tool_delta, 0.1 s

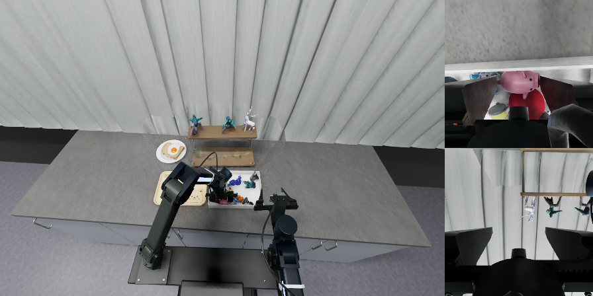R 209 710 347, -1 6 100, -100 1 -1, 84. L 6 958 396, 21 97 -12, -97 23 12, 53. Camera 987, 0 77 63, 100 0 0

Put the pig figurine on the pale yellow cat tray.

R500500500 L501498479499499500460
